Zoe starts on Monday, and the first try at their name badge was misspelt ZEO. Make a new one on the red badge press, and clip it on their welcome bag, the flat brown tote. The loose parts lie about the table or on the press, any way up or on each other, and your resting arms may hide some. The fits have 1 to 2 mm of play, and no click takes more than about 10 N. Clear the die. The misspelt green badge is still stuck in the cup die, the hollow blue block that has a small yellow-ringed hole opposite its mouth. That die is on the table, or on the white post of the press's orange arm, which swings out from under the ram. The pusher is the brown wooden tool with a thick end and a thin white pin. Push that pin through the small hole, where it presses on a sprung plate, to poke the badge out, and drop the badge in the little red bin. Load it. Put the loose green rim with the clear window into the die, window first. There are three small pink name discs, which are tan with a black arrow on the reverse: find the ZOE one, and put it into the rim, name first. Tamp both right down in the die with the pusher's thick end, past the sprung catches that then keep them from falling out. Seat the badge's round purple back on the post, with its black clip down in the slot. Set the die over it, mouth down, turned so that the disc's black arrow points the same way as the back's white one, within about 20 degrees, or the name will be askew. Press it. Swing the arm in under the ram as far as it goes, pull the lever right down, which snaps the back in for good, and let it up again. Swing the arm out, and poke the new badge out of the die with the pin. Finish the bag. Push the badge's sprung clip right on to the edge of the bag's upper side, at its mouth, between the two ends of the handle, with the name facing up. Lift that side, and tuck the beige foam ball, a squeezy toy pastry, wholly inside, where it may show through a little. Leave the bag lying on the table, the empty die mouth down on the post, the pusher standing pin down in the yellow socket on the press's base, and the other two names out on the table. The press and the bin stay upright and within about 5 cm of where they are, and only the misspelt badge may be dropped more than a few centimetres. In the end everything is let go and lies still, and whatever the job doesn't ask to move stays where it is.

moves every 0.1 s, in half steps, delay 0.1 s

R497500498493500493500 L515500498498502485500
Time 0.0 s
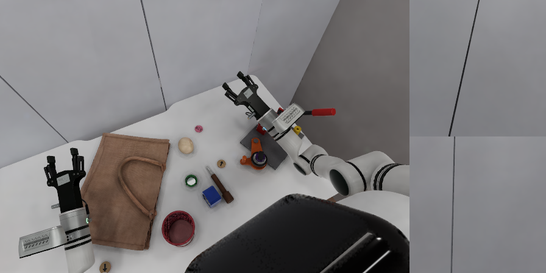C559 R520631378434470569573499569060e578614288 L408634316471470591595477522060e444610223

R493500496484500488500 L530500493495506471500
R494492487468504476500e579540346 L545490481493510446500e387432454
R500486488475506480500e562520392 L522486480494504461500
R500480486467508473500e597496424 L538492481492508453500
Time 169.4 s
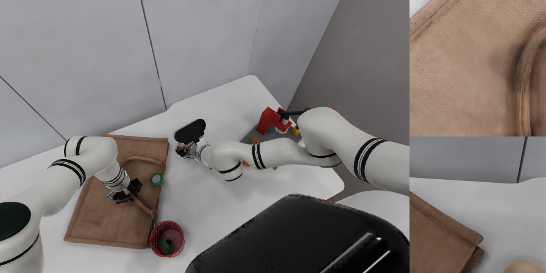C559 R480688352462574555582500557046e557598304 L442687303500600501574499567011e439576257

R502500501500500500493 L499506497
L499506497
L499506497
L499506497
L499506497
L499506497
L499504497
L499506497
L499506497
L499506497
L499506497
R500486500 L497494498
R500472500 L497482498
R500458488501492503490 L491456499
R497450475501484506490 L489436503
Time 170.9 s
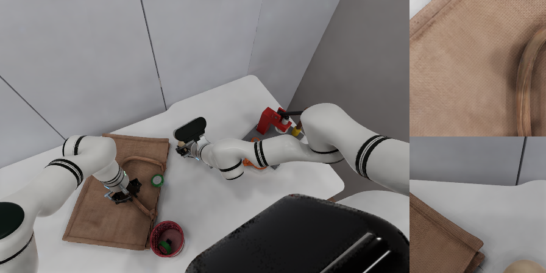C559 R480683350460574554581501559046e562597307 L441683302500600500575499567011e437572256

R501474442503464511504 L481428507
R502494417503446514500 L479428508
R510512400500442514490 L474428508
R507506405502442515490e593520482 L472430506
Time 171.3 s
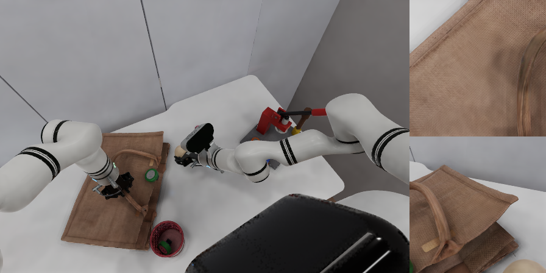C559 R478680332434567534550505586046e576596310 L437668303500600501575499567011e431562255

R499502407502444508504 L468432506
R484492415503446507500 L468432506
R451478439508452498490 L481458505
R432474462512462489490 L494484506
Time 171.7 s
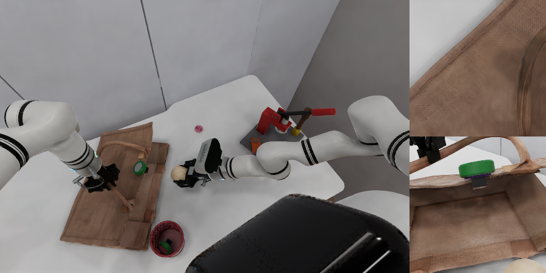C559 R476680316425565511519505598046e579595311 L432658304500600501574500567011e429557253

R415482490510478495504 L503498502
R417504505504492500500 L503498502
R424522505500498500490 L503498502
R422522501 L503498502
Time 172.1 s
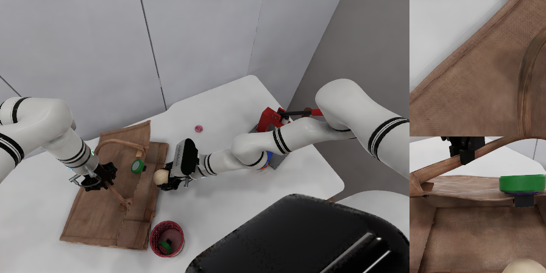C559 R460680316426567507510500600046e562590312 L431658304500600501574500567011e429556253

R432520500502500501504 L503498502
R444518499
R457516497500500500490
R463516498
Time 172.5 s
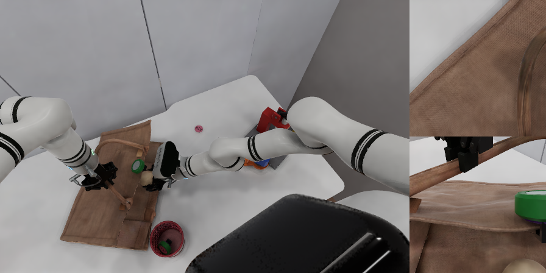C559 R449684317426567508510500599046e551593306 L432658304500600501575499567011e429556253

R478510498500498500504
R490502496
R497498498500500500490
hold
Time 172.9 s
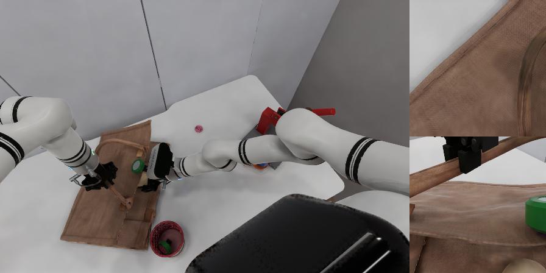C559 R447685317426567507509500600046e547594302 L432658304500600501575499567011e429556253

R497498498500500500504
hold
R499498502500500500490
hold
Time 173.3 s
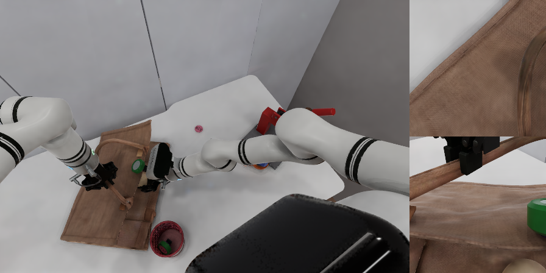C559 R446685317426567507509500600046e546594302 L432658304500600501575499567011e429556253

R500500500500500500504
R499500502500500500514
R499500502500500500514
R500500500500502500510
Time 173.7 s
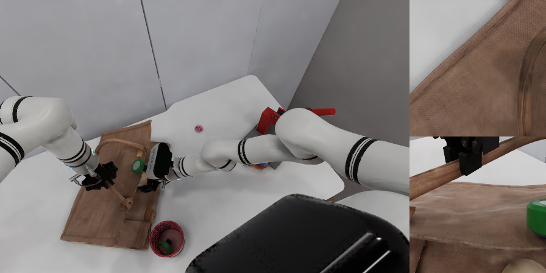C559 R446685317426567507509499600058e546594302 L432658304500600501575499567011e429556253

hold
hold
hold
hold
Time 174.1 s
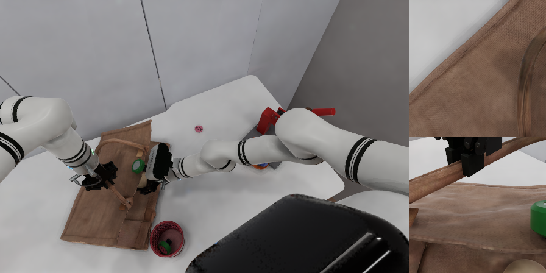C559 R446685317426567507510500600059e547593303 L432658304500600501575499567011e429556253

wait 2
R512490500
R523478498
R550462496
R570452497
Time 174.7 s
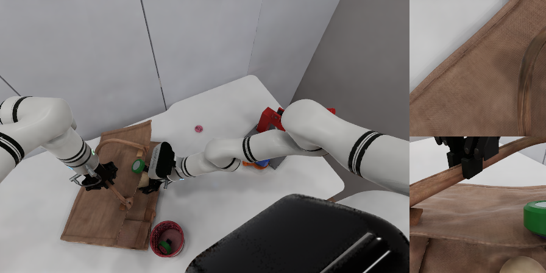C559 R451681316426567507510500599059e554591308 L432658304500600501575499567011e429556253

R591458498497502501500
R602466499497506501500
R594452509482528503500 L506510499
R580432519468546506500 L510518499
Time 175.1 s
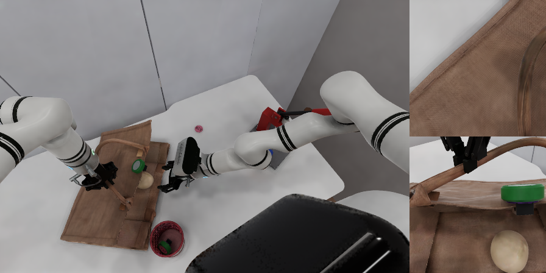C559 R471670316426567511524510597059e575585317 L433658304500600501575499567011e430558254

R570418527460558508500e598488504 L518538497
R568416528455564508500e589492496 L525552494
R573424526458562502500 L528560494
R576430526465556500500 L525562494
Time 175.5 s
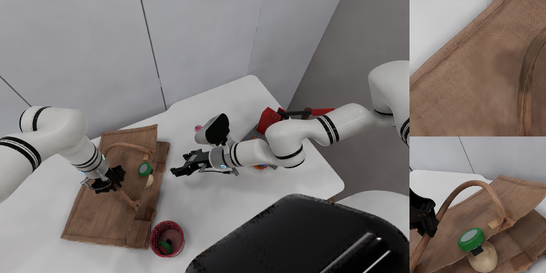C559 R483656321430569521558536573059e589580318 L437667304500600501575499567011e431561255

R581436529473548495500 L518554494
R587444530476540490500 L515544495
R593450536482534484500 L508528495
R594452542488528481500 L503516495
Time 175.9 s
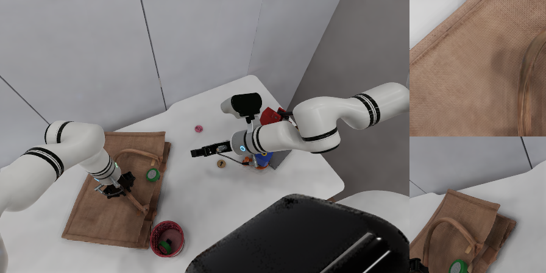C559 R504644327446580527582542539059e598565319 L440675304500600501575499566011e434567256

R599456542489526479500 L498506496497498501514
R597456544488526481500 L497502498
R555470532495514490500 L499500497500500500512
R513484520 L501500498
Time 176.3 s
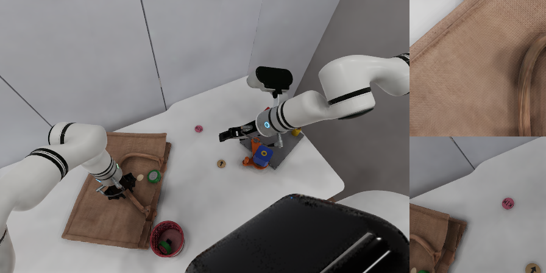C559 R519638333459587528590535524059e603552318 L440676303500600500575499567023e435568256

R498494503e500508500 L496502500
R497496501e500510500 L496502500
hold
L501500498500502500508
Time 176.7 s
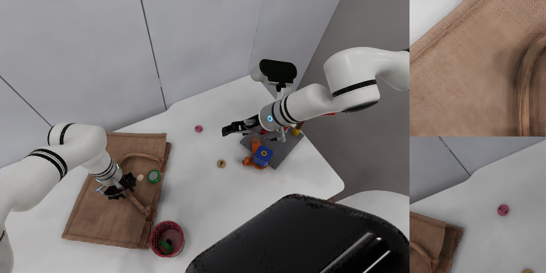C559 R519638334459587528590535524059e604551318 L440676303500600501574499567024e434568256

L501500498500500500508
L498500499500500500505
hold
hold
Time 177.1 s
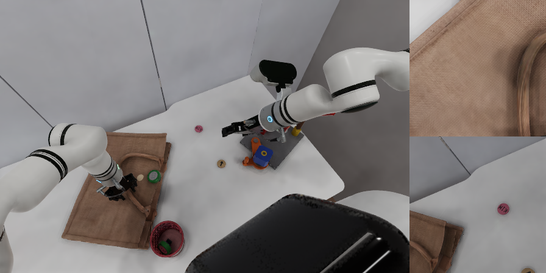C559 R519638333458587528590536525059e604551318 L440676303500600500575499567031e434567256

hold
L499484502
L499470502
L500442500
L497424498
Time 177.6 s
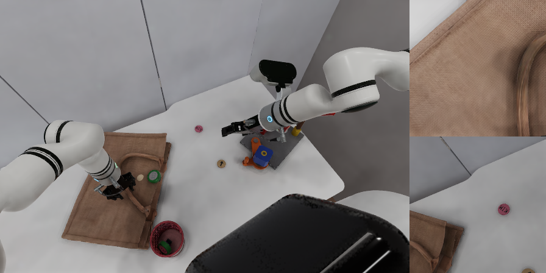C559 R519637333458586528590536525059e604551318 L440668302501600500575500566031e430562254

L472418480
L453422459
L437426442
L434428440
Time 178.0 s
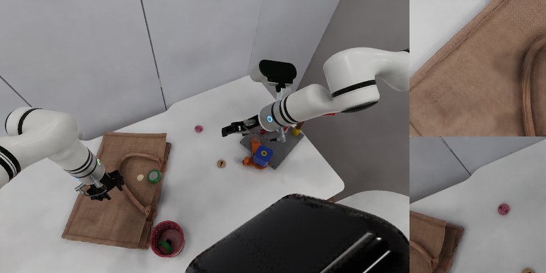C559 R519637333458587528590536525059e604551318 L433655295501600501575499566031e424551247

L433428437
L433428437
L458458462
L484486488
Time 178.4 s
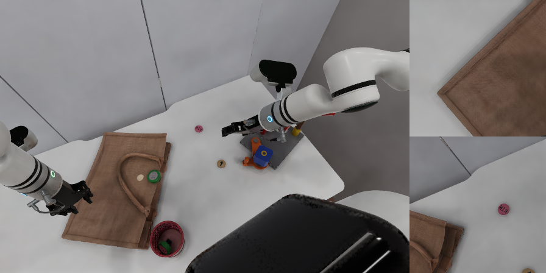C559 R519637333458587528590536525059e604551318 L421642285500600501574500567031e417542235

L506500499e503492502
L504500500
L503496502
L502498501
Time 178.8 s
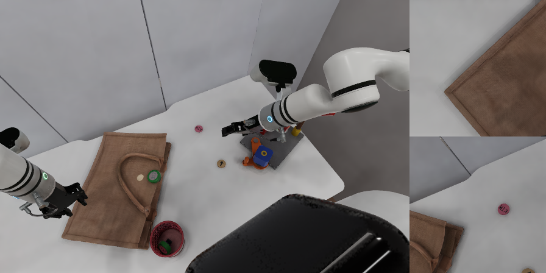C559 R519637333458587528590536525059e604551318 L422642285500600501575499567031e417541234

hold
hold
hold
hold
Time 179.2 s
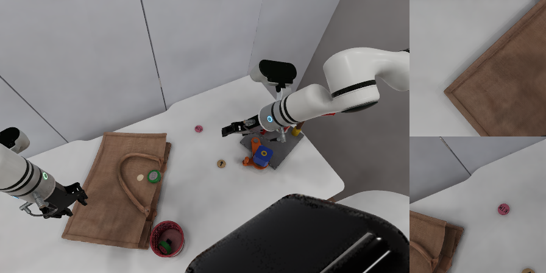C559 R519637333458587528590536525059e604551318 L422642284500600500575499567031e417541234

hold
hold
hold
hold
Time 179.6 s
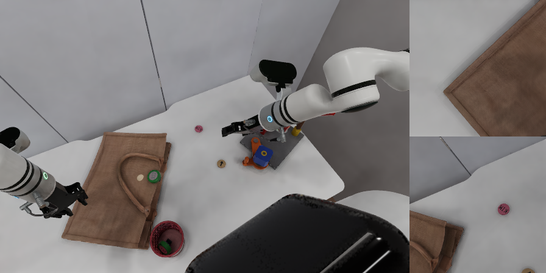C559 R519637333458587528590536525059e604551318 L422642284500600501575499567031e417541234

hold
hold
hold
hold
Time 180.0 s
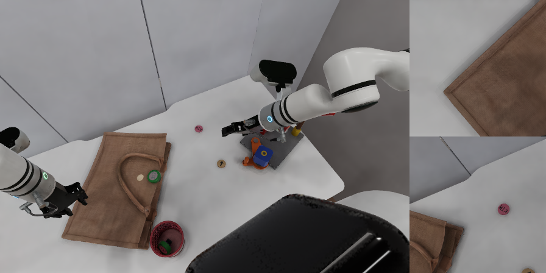C559 R519637333458587528590536525059e604551318 L422642284500600501575499567031e417541234

hold
hold
hold
hold
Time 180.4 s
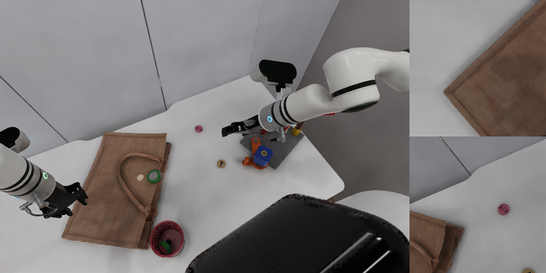C559 R519637333458587528590536525059e604551318 L422642284500600501575499567031e417541234

done
